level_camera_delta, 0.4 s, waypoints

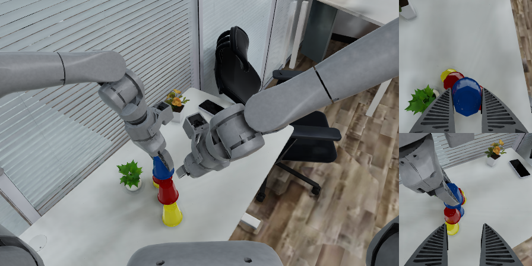R -32 625 483, -26 86 43, 85 0 52, 71. L -130 692 563, 14 98 17, 78 0 -63, 59. Camera 899, -1 71 71, 100 2 0

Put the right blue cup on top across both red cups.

R500500500500500500501 L500510499500500500499
